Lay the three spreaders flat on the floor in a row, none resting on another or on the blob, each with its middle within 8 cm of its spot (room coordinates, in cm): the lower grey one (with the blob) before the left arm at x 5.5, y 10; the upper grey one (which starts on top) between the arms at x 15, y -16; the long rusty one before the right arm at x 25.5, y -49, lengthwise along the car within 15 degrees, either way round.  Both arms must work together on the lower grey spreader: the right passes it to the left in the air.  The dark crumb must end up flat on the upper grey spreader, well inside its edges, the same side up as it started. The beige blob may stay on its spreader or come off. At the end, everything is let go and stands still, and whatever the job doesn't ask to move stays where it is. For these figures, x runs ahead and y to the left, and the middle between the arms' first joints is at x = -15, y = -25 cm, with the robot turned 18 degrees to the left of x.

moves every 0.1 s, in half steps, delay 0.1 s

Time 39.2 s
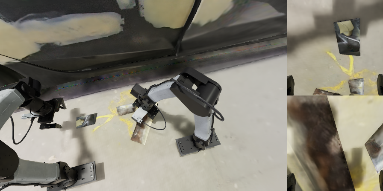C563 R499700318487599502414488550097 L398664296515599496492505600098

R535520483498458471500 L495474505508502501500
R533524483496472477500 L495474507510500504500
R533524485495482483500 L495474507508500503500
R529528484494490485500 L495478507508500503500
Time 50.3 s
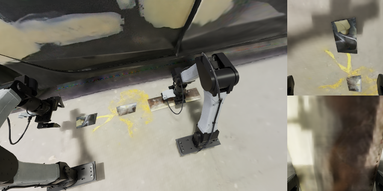C563 R552709345500600501475499597091 L397661297514599500493502600098

R500500498498500502507
R500502498
hold
hold
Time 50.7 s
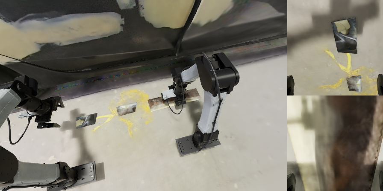C563 R553709344500600500475500597097 L397661297514599500493502600098

R498502502
R496502501
R496502501
R498504502
hold
R500504498
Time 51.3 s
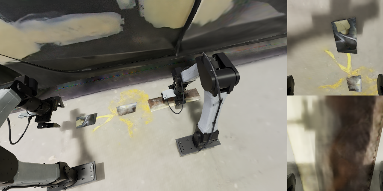C563 R552709345499600501475499597097 L397661297514599500493501600098

R500504498
R500504498
R500504498
R500504498
R500504498
R500504498
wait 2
